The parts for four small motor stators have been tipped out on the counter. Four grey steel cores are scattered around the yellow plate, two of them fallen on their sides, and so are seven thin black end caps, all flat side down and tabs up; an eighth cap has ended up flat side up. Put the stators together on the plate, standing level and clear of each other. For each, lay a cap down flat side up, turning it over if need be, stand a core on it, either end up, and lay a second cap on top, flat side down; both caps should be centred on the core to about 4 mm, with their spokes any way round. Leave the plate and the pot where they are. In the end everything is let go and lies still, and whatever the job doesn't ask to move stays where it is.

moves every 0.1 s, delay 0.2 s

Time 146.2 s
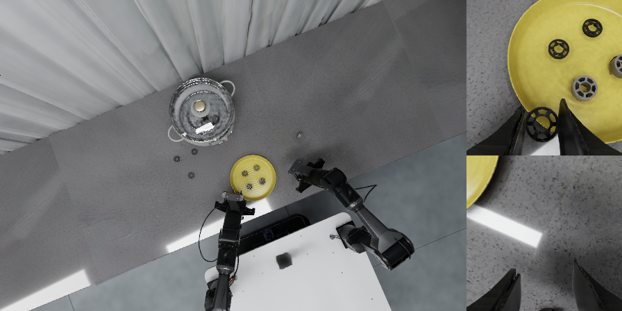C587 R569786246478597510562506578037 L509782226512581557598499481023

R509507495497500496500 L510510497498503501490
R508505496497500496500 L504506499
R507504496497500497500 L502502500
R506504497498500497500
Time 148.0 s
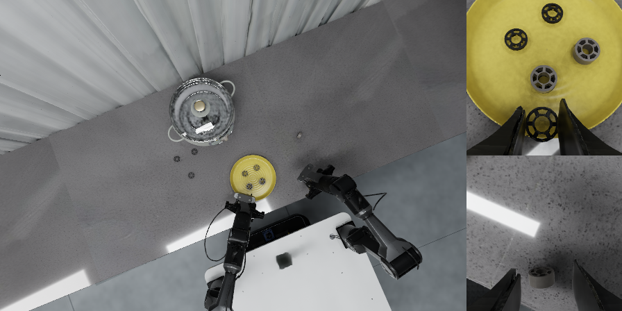C587 R581786238482598508562505578037 L517785224515583554596500473023

R506503493
R500501498
R497500501
R496500502
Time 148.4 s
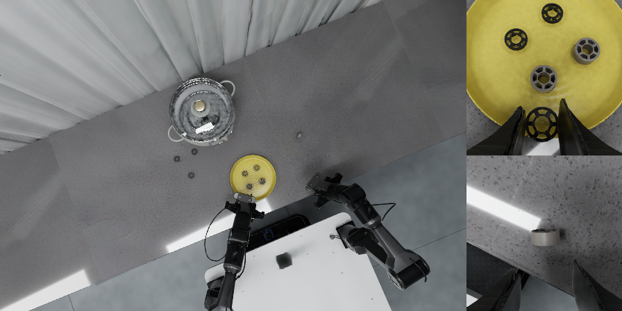C587 R587788232482598507562505579037 L517785224515583554596500473023

R496500502
R496500502
R497500502
R498501501
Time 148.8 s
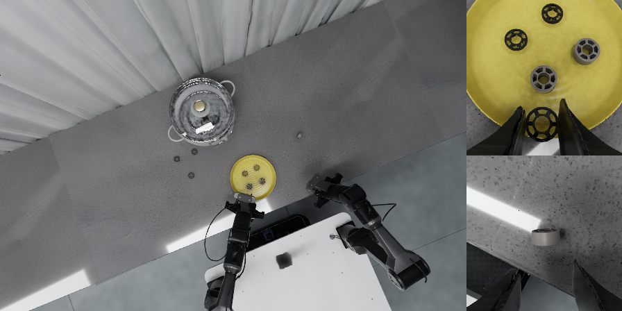C587 R586787232481598508562505579037 L517785224515583554596500473023

hold
hold
hold
hold
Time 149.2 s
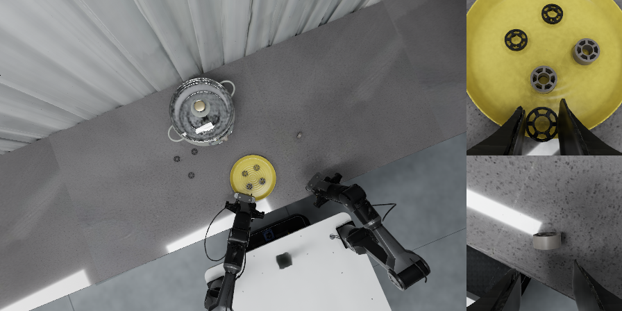C587 R586787232480598508562506578037 L517785224515583554596500473023

R496501504 L501500504
R492501507501500499500 L502500507
R486507512503499498500 L504500513
R481511516504499498500 L505501517
R484518515504500498500 L506505519
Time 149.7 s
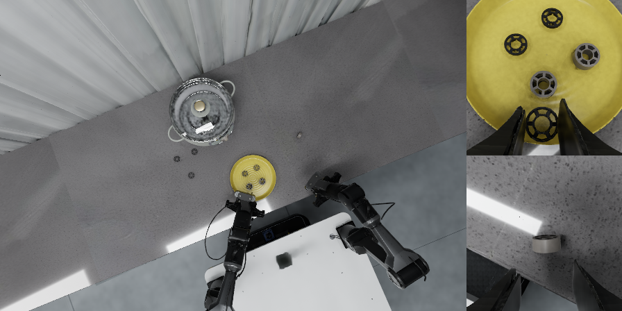C587 R585788233481598508562506578037 L518785226515583554596500473023

R490521512504500498500 L506508519
R495517507503500498500 L505511513
R499513503 L503512509
R500507502 L502508504
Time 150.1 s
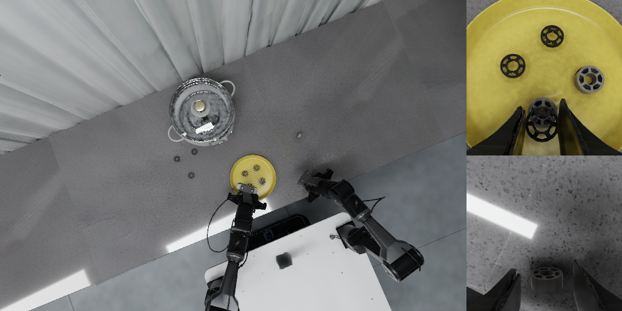C587 R580794237482598510562503579037 L520787232515583554596500473023

R500503501 L501504503
hold
hold
hold
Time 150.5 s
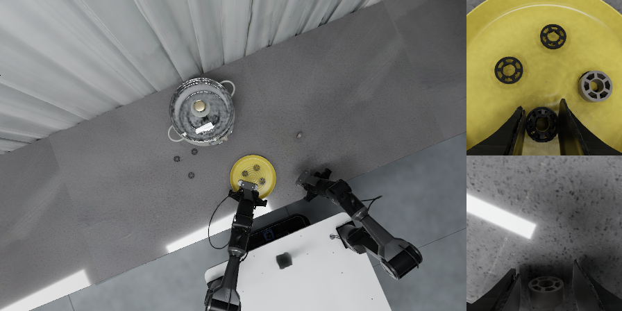C587 R580797237483598511562502579037 L520790234515583553596500473023

hold
hold
hold
hold
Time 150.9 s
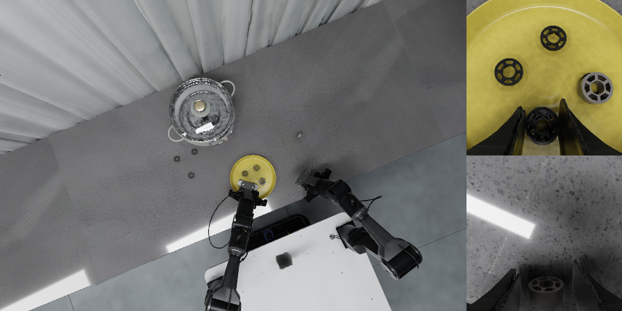C587 R580797237483598511561501579037 L520790235515583553596500473023

L500498499
L500498500
L500498500
L500498500
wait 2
R500499500501500501463 L500500500501500499516
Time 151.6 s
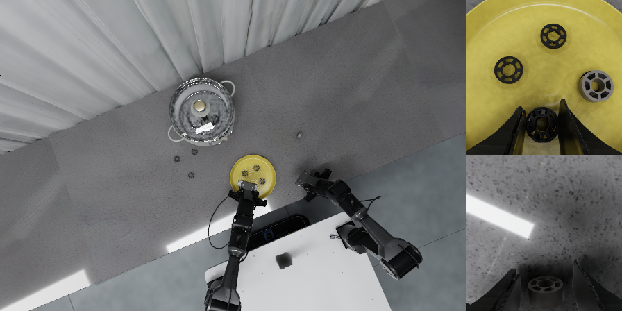C587 R580797237484598512561501579037 L520791234515583554596500473023

R500499500501500501463 L500500500501500499516
R500499500500500500476 L499500500500500500514
R500499500500500500476
R500499500500500500476
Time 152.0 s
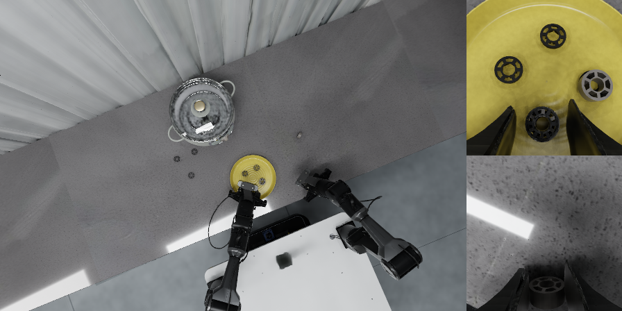C587 R580797237483598512561501579025 L520790234515583554596500473037

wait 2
R500497501504500505490 L500488500502500499500
R499495501508500511490 L500478500504500498500
R499494502516500520490 L494471501503499499500
R498493503522500528490 L488470503502497499500
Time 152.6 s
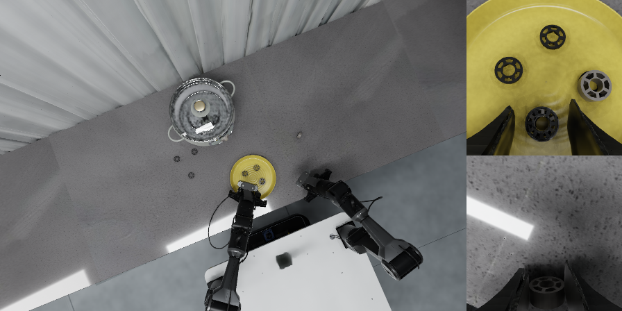C587 R580797237482597514561501579025 L520789234516582555596500473038

R497493504525500532490 L471476506500492500506
R495493503521500529490 L457481509500489500506
R499494507518502522490 L466489507500491501500
R500495507515503518490 L455494508500489501500
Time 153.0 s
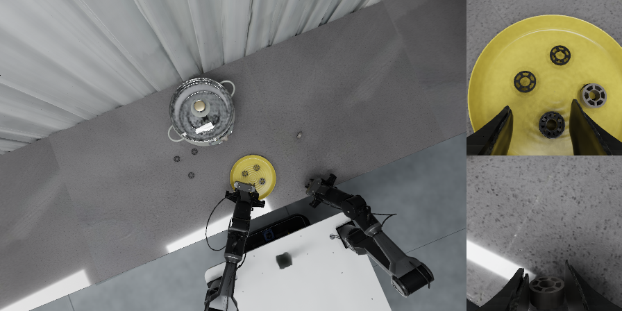C587 R580796236455583531559502581025 L516780235514581557597499477042

R500495506512503516490 L443497510500485501500
R499495505508502511514 L427501510500481501500
R497495503503501507513 L420505509499480501500
R495494501500500505511 L422513505498481500506
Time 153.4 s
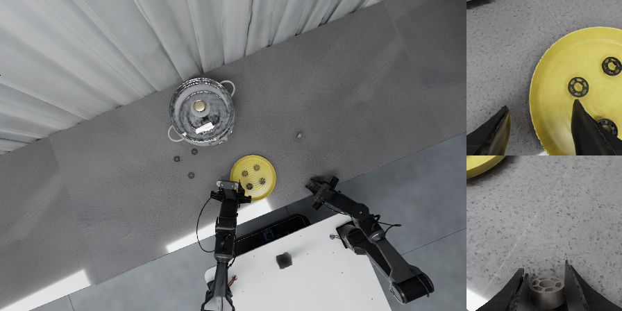C587 R580795237441567545560499580025 L500778238506581559600499491043

R494494499499499504500 L425519502498482500506
R491492499497499505500 L437523499498485500500
R489492499496498506500 L448524498498487500500
R483487501493498508500 L466523498498491500500
